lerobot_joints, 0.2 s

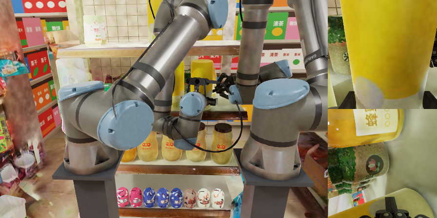R joints -88 -128 -137 40 145 60, 473 -149 66, 39 82 -42, -32 -31 -90, 0. L joints -128 -145 -135 81 117 -8, 420 -92 43, 95 -18 -26, -19 -98 0, 87. Camera -574 -11 380, 93 8 -36, 7 -100 -2
{"right_j1.pos": -88.3, "right_j2.pos": -128.4, "right_j3.pos": -136.8, "right_j4.pos": 40.2, "right_j5.pos": 145.3, "right_j6.pos": 59.7, "right_grip.pos": 1, "left_j1.pos": -127.9, "left_j2.pos": -144.7, "left_j3.pos": -134.6, "left_j4.pos": 81.3, "left_j5.pos": 116.6, "left_j6.pos": -8.1, "left_grip.pos": 100}

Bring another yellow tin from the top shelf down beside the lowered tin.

{"right_j1.pos": -89.7, "right_j2.pos": -127.2, "right_j3.pos": -136.3, "right_j4.pos": 37.1, "right_j5.pos": 146.5, "right_j6.pos": 57.8, "right_grip.pos": 0, "left_j1.pos": -128.2, "left_j2.pos": -144.6, "left_j3.pos": -135.0, "left_j4.pos": 81.0, "left_j5.pos": 116.8, "left_j6.pos": -8.6, "left_grip.pos": 100}
